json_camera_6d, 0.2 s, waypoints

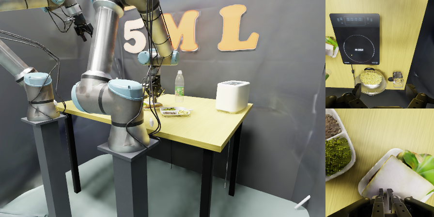R -51 -50 1236, 0 97 25, -95 -8 31, 11. L -480 -448 1259, 28 74 61, -84 -11 52, 88. Camera 311, 0 -97 -25
{"right": {"position": [-0.051, -0.050, 1.236], "rotation": [-0.320, 0.242, -0.916, -0.947, -0.079, 0.310], "gripper": 0.011}, "left": {"position": [-0.480, -0.448, 1.259], "rotation": [-0.456, 0.660, -0.597, -0.845, -0.108, 0.524], "gripper": 0.088}}

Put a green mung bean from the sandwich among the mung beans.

{"right": {"position": [-0.051, -0.049, 1.237], "rotation": [-0.320, 0.242, -0.916, -0.947, -0.080, 0.310], "gripper": 0.010}, "left": {"position": [-0.480, -0.448, 1.259], "rotation": [-0.456, 0.660, -0.597, -0.845, -0.108, 0.524], "gripper": 0.088}}
